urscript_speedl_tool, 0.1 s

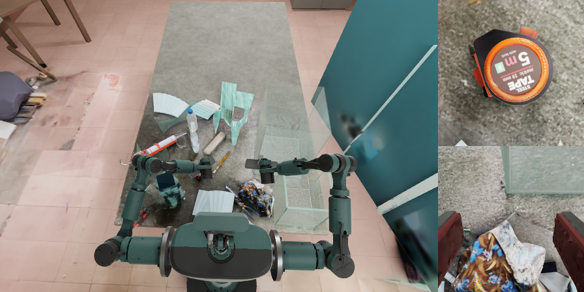R 200 1152 591, 5 91 40, 99 0 -12, 46. L -133 1267 626, -19 94 28, 81 -1 58, 86. Camera 1357, -1 85 53, 100 1 0

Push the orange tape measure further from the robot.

speedl(in_tool([0.000, 0.000, 0.000, 0.00, 0.00, 0.00]), a=5) # right
rq_move(118) # right
speedl(in_tool([0.000, 0.000, 0.000, 0.00, 0.00, 0.00]), a=5) # left
rq_move(0) # left
